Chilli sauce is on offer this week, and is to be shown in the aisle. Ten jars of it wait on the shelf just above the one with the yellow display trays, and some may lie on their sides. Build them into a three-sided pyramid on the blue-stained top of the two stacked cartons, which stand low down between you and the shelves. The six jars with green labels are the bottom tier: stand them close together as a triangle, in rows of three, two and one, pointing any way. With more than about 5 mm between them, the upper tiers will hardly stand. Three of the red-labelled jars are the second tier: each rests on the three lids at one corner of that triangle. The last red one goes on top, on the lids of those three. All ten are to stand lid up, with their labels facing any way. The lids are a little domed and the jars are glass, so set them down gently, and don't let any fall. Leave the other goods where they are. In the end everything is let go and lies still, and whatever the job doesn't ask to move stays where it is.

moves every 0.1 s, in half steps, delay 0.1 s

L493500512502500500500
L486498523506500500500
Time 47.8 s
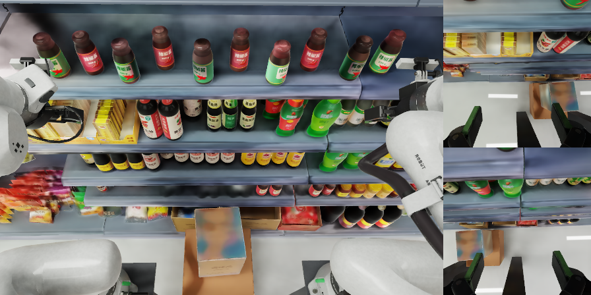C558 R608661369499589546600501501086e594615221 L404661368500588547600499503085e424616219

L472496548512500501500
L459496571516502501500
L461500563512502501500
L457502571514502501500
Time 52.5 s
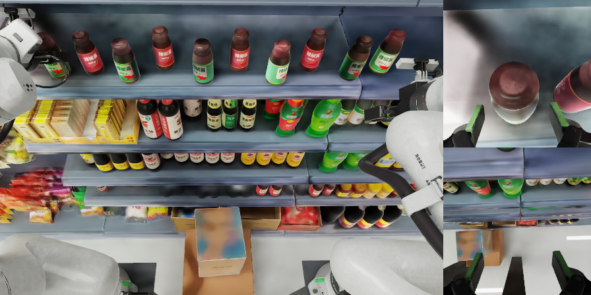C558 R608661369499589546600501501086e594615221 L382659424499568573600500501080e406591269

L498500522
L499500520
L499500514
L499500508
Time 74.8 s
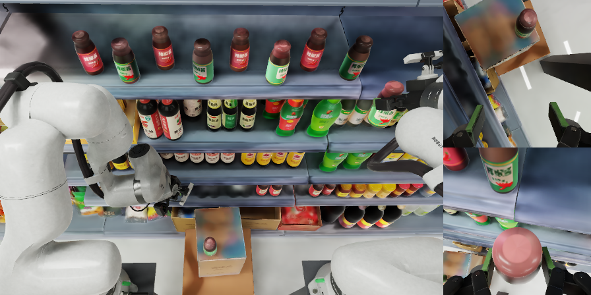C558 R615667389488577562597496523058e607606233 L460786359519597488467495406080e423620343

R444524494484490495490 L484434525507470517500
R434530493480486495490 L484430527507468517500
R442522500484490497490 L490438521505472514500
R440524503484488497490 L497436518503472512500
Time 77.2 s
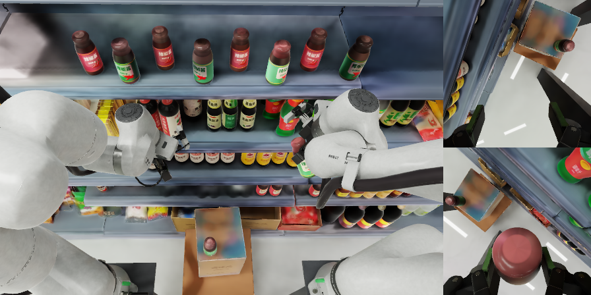C558 R567717373487598515569498572058e606591269 L456737374510599508548502413080e424591294

R442556528494474496490 L490410499503470490500
R438564527492472495490 L488404501505466490500
R444552528494478498490 L492416499503472492500
R446560528494476496490 L490412499505472492500
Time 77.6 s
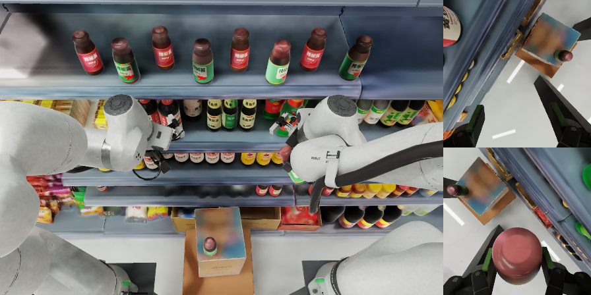C558 R560726371489599510559499580058e600590280 L454727376512598513560503420080e418589284

R448566530496474496490 L490406499507470492500
R446574528494470496490 L488398503509468491500
R456560529496476496490 L490416499507474492500
R460562529498474496490 L486412499507474492500
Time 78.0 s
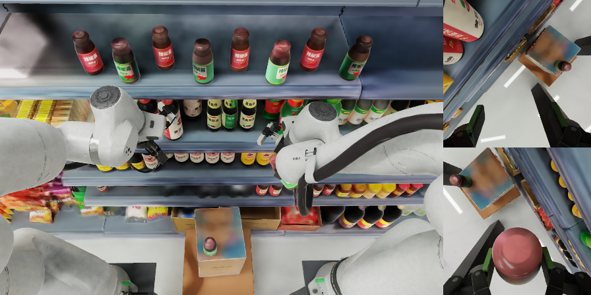C558 R554736370491600504548501588058e592590292 L452715378514597519571504429080e414590272

R462566531498472496490 L484410501509472493500
R458574527498468496490 L482400505511468493500
R464558527500476498490 L486420501508474495500
R466560528502474498490 L484416503509474493500
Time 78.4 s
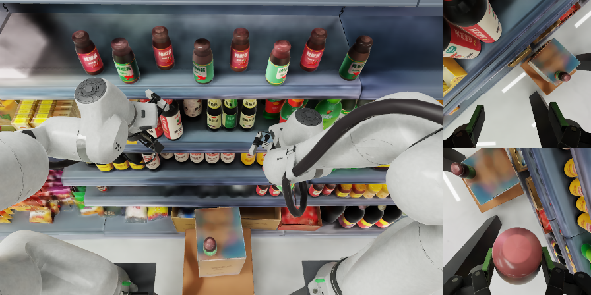C558 R551746370493600501535502594058e583593302 L449704380515595526579504439080e412592262

R468564526502470498490 L481412507511472493500
R468570524502466500490 L477404510513470491500
R474554524502476500490 L484422505511476493500
R480556525502474502490 L483418509511476493500
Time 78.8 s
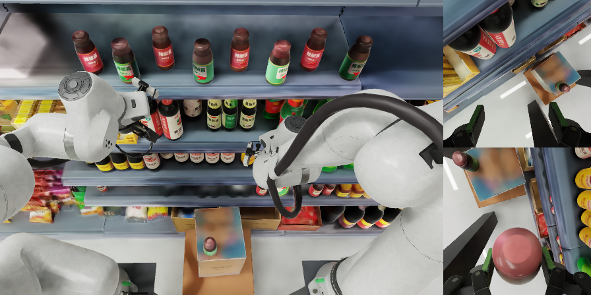C558 R548755368494600499520502598058e576597310 L445693383514593534586505450080e412594253

R484558523502472504490 L481412513513474493500
R486564521502468506490 L479406518515472491500
R489570517501466508490 L474398524519470489500
R489574513499464510490 L474394528523468490500
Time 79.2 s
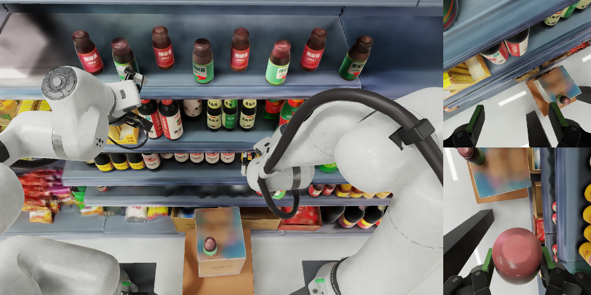C558 R547765367493600497501503600058e573603320 L441681386513588545593505463080e413598244

R487572513499466512490 L476400528523470490500
R485574509497466516490 L475400534527472488500
R482576505497466518490 L475400540529472486500
R482568505497470518490 L479412539527474486500
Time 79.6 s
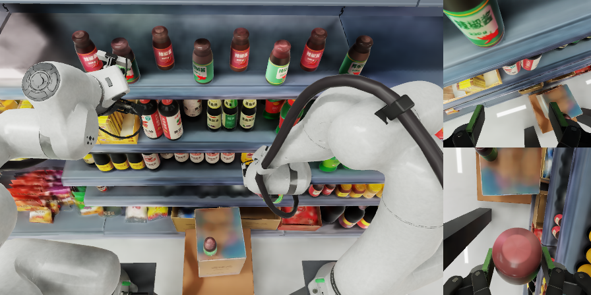C558 R546773365488599493485505599058e576609330 L436670390510582556597505475080e415600239

R476576498492468521490 L484422547527476486500
R471582492490466525490 L488428555527478486500
R470570498492472521490 L494444550521482488500
R466576495492474523490 L501466546513488489500
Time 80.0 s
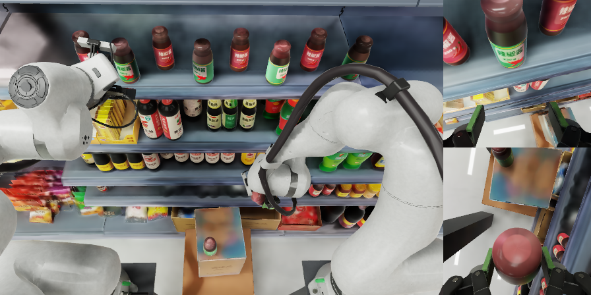C558 R544783361481597485468508594058e583618342 L432660396507573568599504485080e418601238

R461582491490472525490 L507480547507492490500
R459576489490474523490 L511486545505494492500
R455582485488474525490 L513488537503496492500
R451586480484474527490 L514486529501496492500
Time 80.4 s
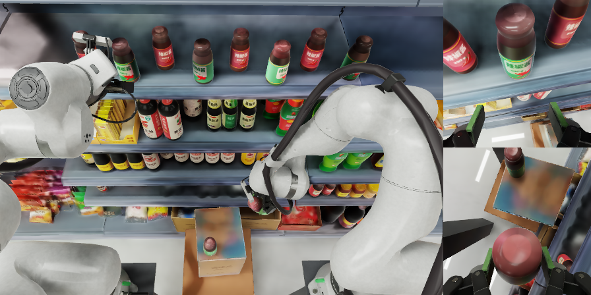C558 R540792358473594478455508589058e590629351 L431660399506571570599504487080e419599240

R451582478484476527490 L514484523501496492500
R448586474482476527490 L513482519500496494500
R444588472480476529490 L513482517500496494500
R442590470480476529490 L513482515500496494500
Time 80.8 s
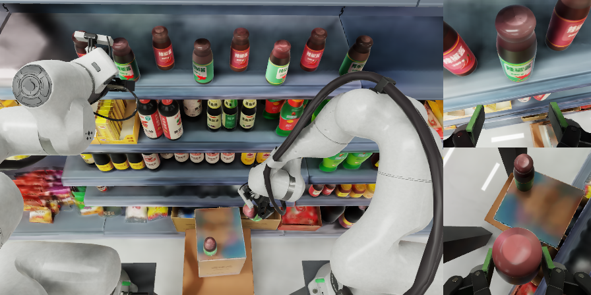C558 R534803354466589468443508582058e595643358 L432660401506571570599503488080e419598242

R438592467480478531490 L509486513500498494500
R438594467480478531490 L505492510
R438594465480480531490 L502496504
R450576472482484525490 L502500502
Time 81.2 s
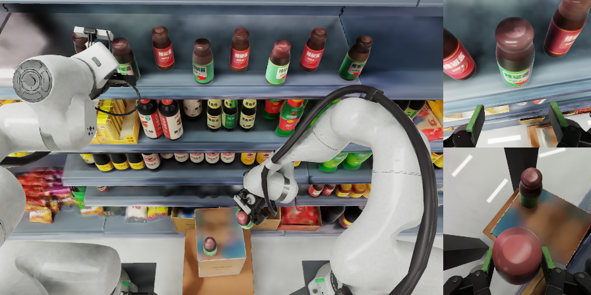C558 R526814350460581458434506575058e597659361 L433658403507571570599501489080e419598243

R450574470482484525490
R448574466482482527490
R447574464482482527490 L500500496
R453568464482484525490 L500500496
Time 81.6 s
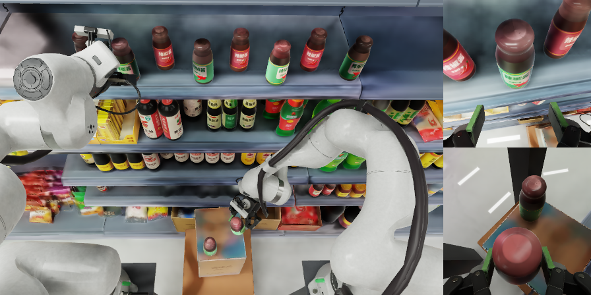C558 R519825346455573449427502568058e598675362 L433658403507571570599500489080e419597244

R454560468484484521490 L500500496
R458550471485484517490 L500500496
R462540473487484513490e463562491 L500500496
R466534473487484509490e454548493 L500500496
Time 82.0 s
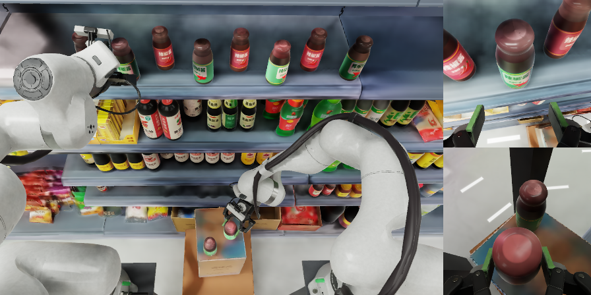C558 R514830345452568444424499565058e597684362 L433658403507571570599500489080e419597244

R472528474489484507490 L500500496
R474524472490484505490 L500500496
R484518473490488503490 L500500496
R486516473490488503490 L500500496
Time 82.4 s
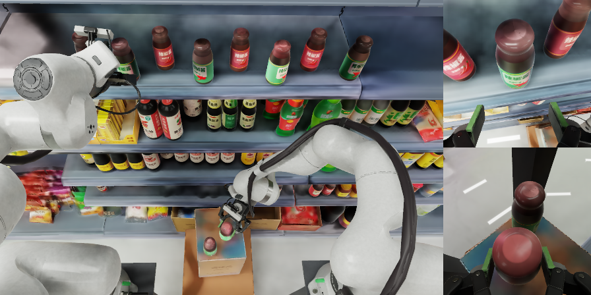C558 R510833345454567441420498560058e593688361 L433658403507571570599500489080e419597244

R486514473490488503490 L500500496
R484514473490486503490e450514494 L500502496
R486514471490488501490e450512494
R490512471490490501490
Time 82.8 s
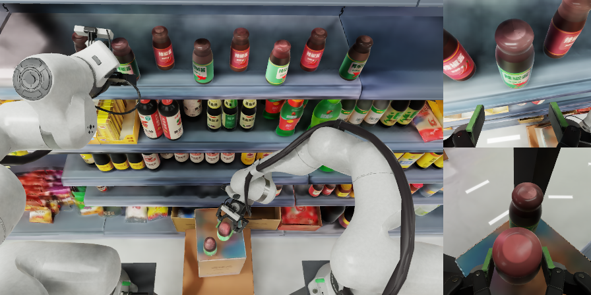C558 R508834345454565440419497558058e590689361 L433658403508571570599500489080e419597244

R498512472490492499490
R504510472490492499490
R508510473490494499490
R508508473490494499490
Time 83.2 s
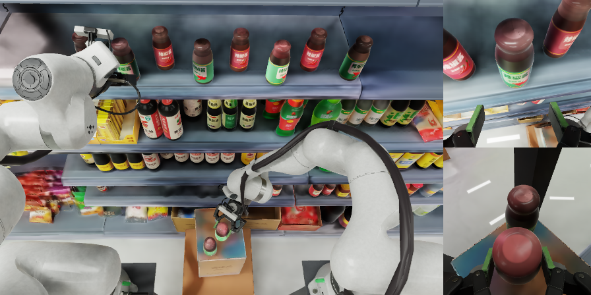C558 R507834344456565438417498556058e587689360 L433658402508571570599500489080e419598243

R506508476492496499490
R501506484
R499502492
hold
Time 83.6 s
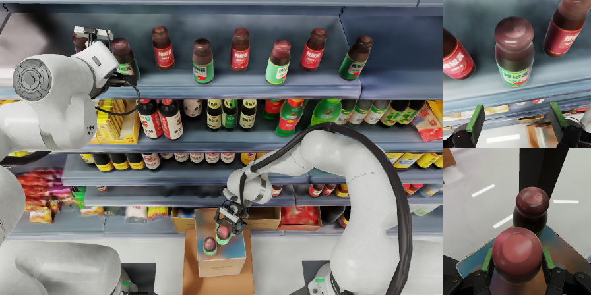C558 R507836341457563435417500555058e586690360 L433658402508571570599500489080e419598243

hold
hold
hold
hold
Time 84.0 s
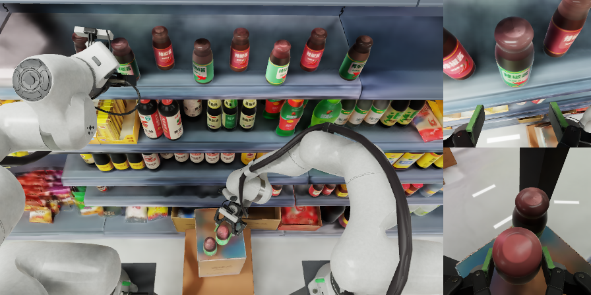C558 R507836341457563435416500555058e585691360 L433658402508571570599500489080e419597245

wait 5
R498502496 L501500508
R495508492 L503500516
R489512489 L503500536
R485516485 L506502557
R485518487e476510494 L508502581
R487516491e474508494 L511504597
R488518497 L512504603
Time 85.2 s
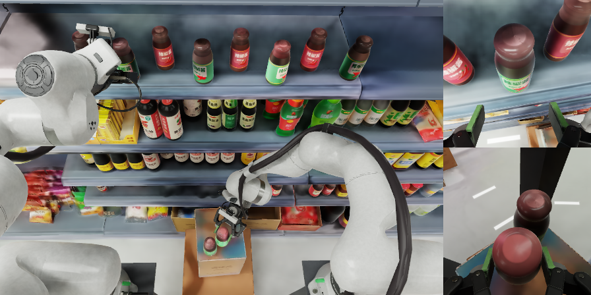C558 R506836339456562435417500556058e585691360 L434658407508571570599500488080e419595250

R492518501 L510504603
R494518504 L509504589
R496520504 L506502575
R496520502 L504500552
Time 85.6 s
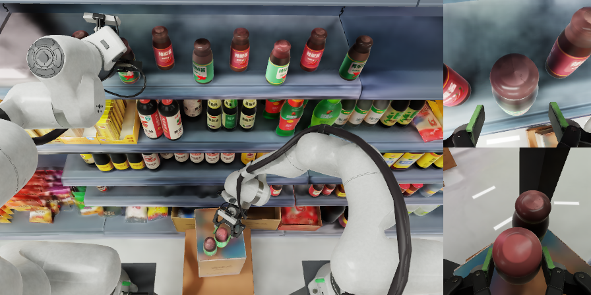C558 R506837340457562435417500555058e583691359 L435660418508571570599500488080e420591260

R496520500 L501498538
R496518500 L500496526
R496516500 L499496520
R494514500 L499496518
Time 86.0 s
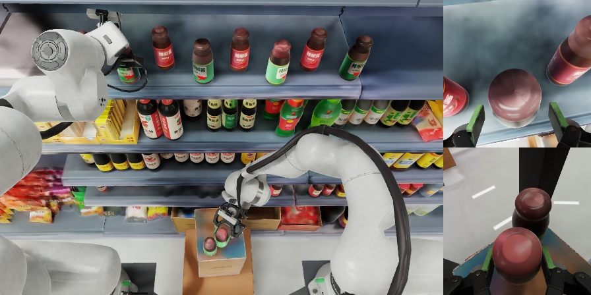C558 R506838340456562435417500556058e583692359 L436660420509571569599500488080e420591264

R494514500 L499496518
R494512500 L499498516
R496510500 L501500514
R498506500502498498522 L501500508500500500460
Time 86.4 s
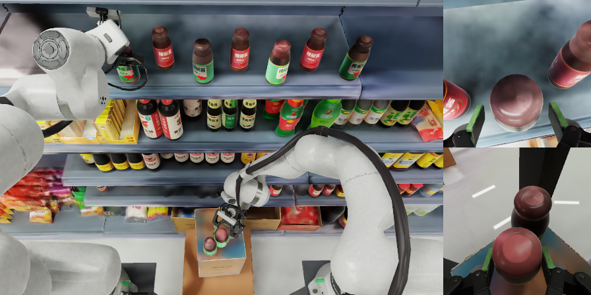C558 R505839339457563435416500555058e582693359 L435659422508571570599501489078e421590266

R500502502502500498522 L502500504500500500460
R502500502502500500522 L500498500500500500463
R504500502502500498514 L500498498500500500472
R506500502502500498505 L500498496500500500480
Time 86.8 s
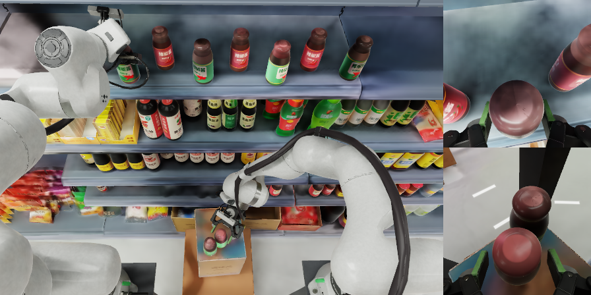C558 R505839339457563435416500555081e581693358 L435659423508571570599501489058e421590267

R506500502 L500500496500500500481
R506500502 L500500496500500500481
R506502500 L500500496500500500481
R506502500
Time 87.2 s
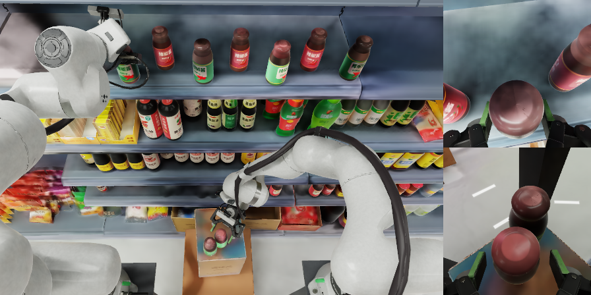C558 R504839340457563435416500555081e581693359 L435659423508571570599501489058e421590267

R506502498
R504502498
hold
R509496511 L500486496
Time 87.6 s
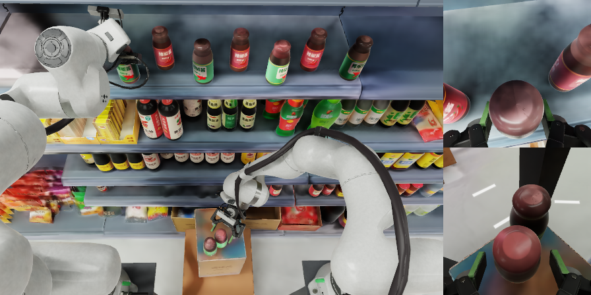C558 R505839340458563435416500555081e582692359 L435659423508571570599501489058e421590267

R516490521 L500474496
R540476527502510498500 L500470496
R560462529502522496500 L500468496
R555462518500522498500 L500468498
R557446516503522492500 L499466492
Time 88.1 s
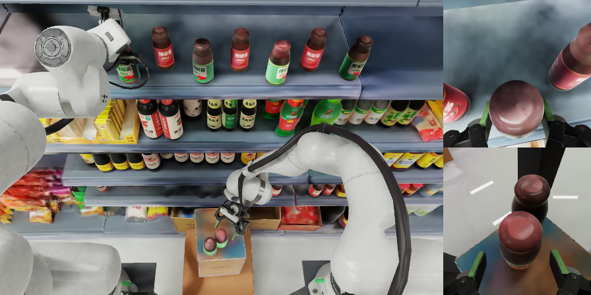C558 R511837344455566439420501560081e585688360 L436659422508571570599501488058e421590266

R553434518507522488500 L497466484
R553420520509522483500 L496466478
R541426515507518484500 L496468476
R543420515507516481500 L493470457
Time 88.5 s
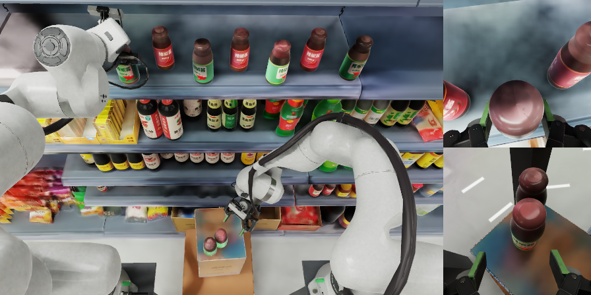C558 R520829348454572448427503568081e592676362 L435658420508572569599501488058e421591263

R547416520510518479500 L492470441
R550412524510520475500 L489470427
R543424517507516481500 L491470433
R545420519507518481500 L490468419
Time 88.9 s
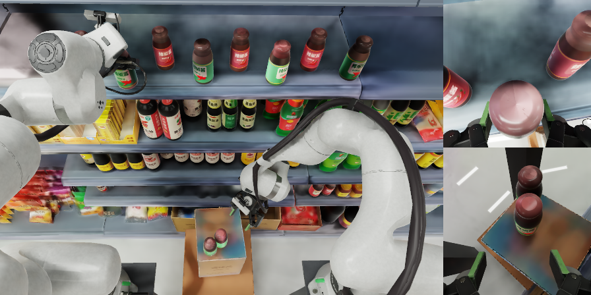C558 R526819352458579455433506574081e593662362 L434658413507572569599501489058e421593255

R546420524510520479500 L489468409
R548416528512524477500 L490470395
R539428521509518481500 L491470409
R538424523509520481500 L499486410498504500490
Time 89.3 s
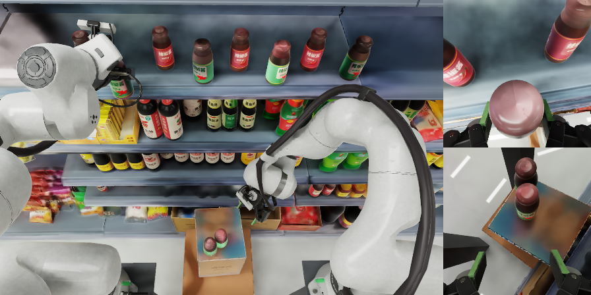C558 R532810356462585463440508580081e593651360 L433658403507572569599501489058e421597245

R538420527512524479500 L507502412494510502490
R538416529512526477500 L514514415488512503490e470550422
R536410531514528477500 L525532430484518505490
R534404533514530475500e474392444 L534546446479524506490
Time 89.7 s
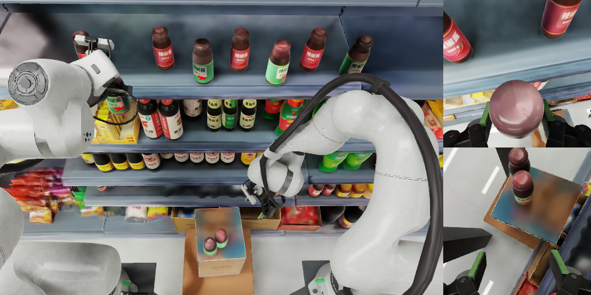C558 R540800360467590472451509587081e592638355 L434662391508577563599502485058e420602236

R528410530514528477500 L533546462479524508490
R524414530514530479500 L532554474477526508490
R522416530512530479500 L532560480477528510490
R520422530512532479500 L531562486477528510490
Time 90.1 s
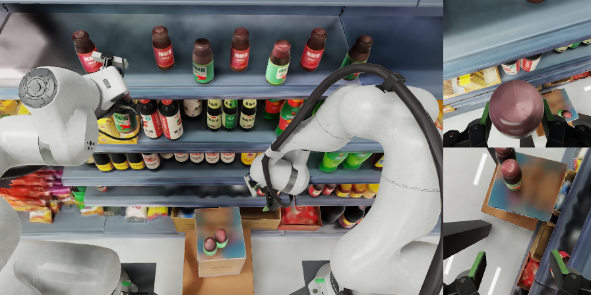C558 R545789365474595483465508593081e588625348 L439673385511585552596504473058e417602236

R514422529511532481500 L533568488479530510490
R508422527511532483500 L533572490479530508490
R504422524509534485500 L533574490479532508490
R501442518507526488500 L524550496485524507490
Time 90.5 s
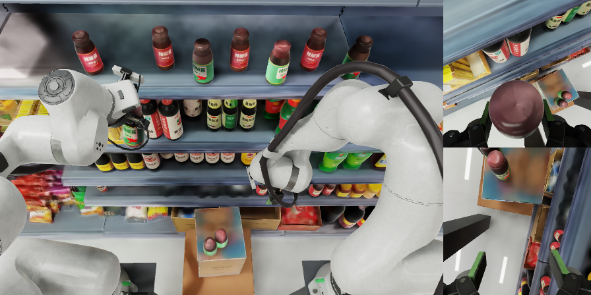C558 R548779369482598491481505598081e582615339 L444686382513591540592504460058e415598243

R497442516505526490500 L524550498487524507490
R495442514503530492500 L524554498487526507490
R495436514503534492500 L528564498487530507490
R489446507500526496500 L524550502492526505490
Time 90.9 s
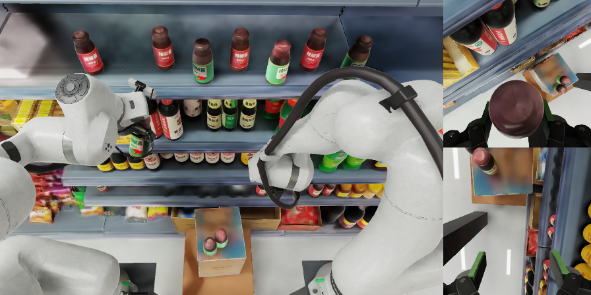C558 R551771372487599498495502600081e578608330 L447697378514594530586504449058e414594251

R488440505498528498500 L524556504492526505490
R488436503498530500500 L524562504494528506490
R490430505498534500500 L526572504492530505490
R488440501498526500500 L524558506494526506490
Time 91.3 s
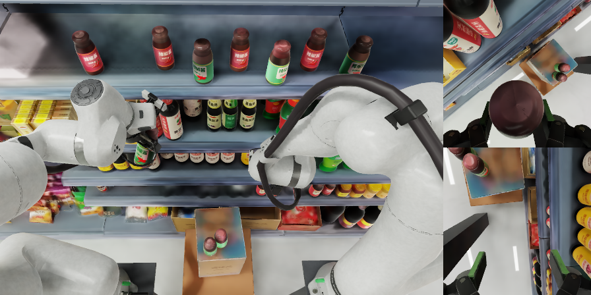C558 R551762374489599502512500599081e576602320 L450709376514597521578503437058e414591262

R490436499498526502500 L524564506494526506490
R494432500496528502500 L523568508494528506490
R498424500496532502500 L525576508494532506490
R496436500498526502500 L523560512494526504490
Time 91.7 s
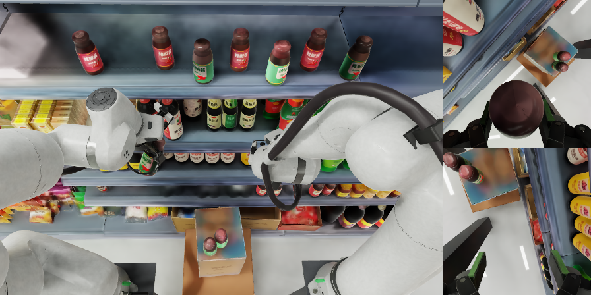C558 R551755375489599503525499597081e578597313 L452719374513598516569502428058e416590272

R498430498498526504500 L523566514494526504490
R502424498500528504500 L523568518496528504490
R508416501500532504500 L525578518496532506490
R504432498500524504500 L521562518496526504490
